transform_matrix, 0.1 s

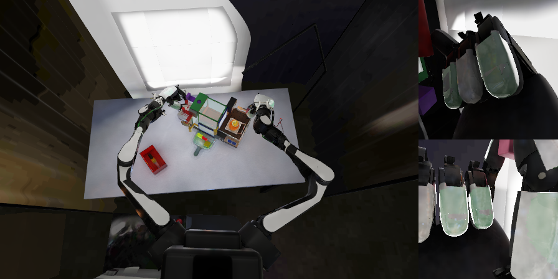R 535 -194 198, 37 68 -64, -88 48 0, 12, tips 45 96 71, 49 57 75, 24 79 11, 36 79 -5, 51 78 -21. L 605 145 160, -6 -93 -35, 100 -6 0, 18, tips 20 -98 67, 22 -51 69, 16 -78 7, 32 -76 -5, 50 -74 -17. Camera 6 18 1191, 35 0 -94, 1 -100 1
right matrix: -0.305 -0.879 0.365 0.535 -0.563 0.476 0.676 -0.194 -0.768 0.001 -0.640 0.198; gripper: 0.012; thumb: 0.045 0.096 0.071; index: 0.049 0.057 0.075; middle: 0.024 0.079 0.011; ring: 0.036 0.079 -0.005; little: 0.051 0.078 -0.021
left matrix: 0.017 0.998 -0.058 0.605 0.351 -0.061 -0.934 0.145 -0.936 -0.004 -0.352 0.160; gripper: 0.018; thumb: 0.020 -0.098 0.067; index: 0.022 -0.051 0.069; middle: 0.016 -0.078 0.007; ring: 0.032 -0.076 -0.005; little: 0.050 -0.074 -0.017

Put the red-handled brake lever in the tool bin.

right matrix: -0.305 -0.879 0.366 0.535 -0.562 0.477 0.676 -0.194 -0.768 0.000 -0.640 0.198; gripper: 0.000
left matrix: 0.023 0.998 -0.060 0.606 0.340 -0.064 -0.938 0.147 -0.940 0.002 -0.341 0.172; gripper: 0.000
